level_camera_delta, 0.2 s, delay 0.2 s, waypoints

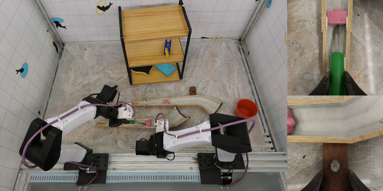R 53 916 288, 8 84 53, 100 -8 -3, 30. L -112 886 361, 55 84 1, -1 2 -100, 18. Camera 951, -3 87 49, 100 4 0

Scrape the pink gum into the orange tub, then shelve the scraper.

R495501501499498502486 L528499502498501501487
